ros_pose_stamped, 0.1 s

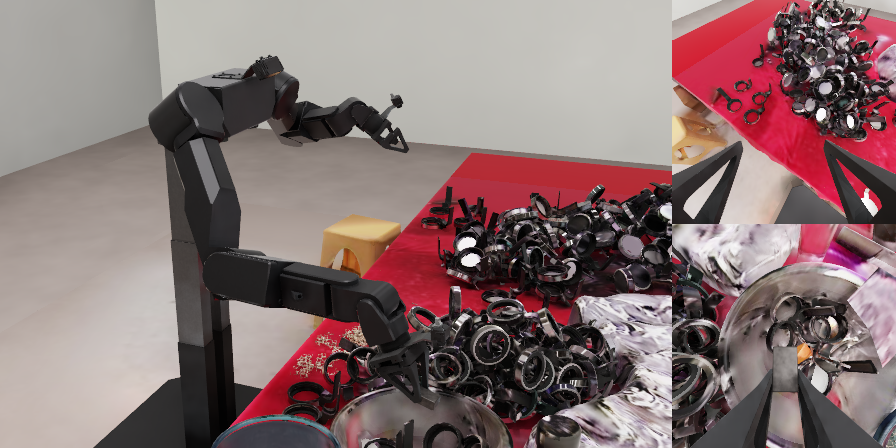R 703 -456 126, 49 -9 -87, -18 -98 0, 26. L 387 471 315, 63 44 -64, 57 -82 -1, 93. Base. Camera 969 -1539 835, -34 88 -34, 93 36 0
right_pose: {position: {x: 0.7030, y: -0.4564, z: 0.1260}, orientation: {x: 0.962, y: -0.086, z: 0.257, w: 0.023}}
right_gripper: {position: 0.0258}
left_pose: {position: {x: 0.3869, y: 0.4707, z: 0.3152}, orientation: {x: -0.864, y: -0.267, z: -0.406, w: 0.129}}
left_gripper: {position: 0.0929}
base: {forward: 0.0000, left: 0.0000, turn_left: 0.000}

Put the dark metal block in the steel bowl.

right_pose: {position: {x: 0.7032, y: -0.4546, z: 0.1246}, orientation: {x: 0.963, y: -0.085, z: 0.256, w: 0.021}}
right_gripper: {position: 0.0000}
left_pose: {position: {x: 0.3869, y: 0.4707, z: 0.3152}, orientation: {x: -0.864, y: -0.267, z: -0.406, w: 0.130}}
left_gripper: {position: 0.0940}
base: {forward: 0.0000, left: 0.0002, turn_left: 0.000}
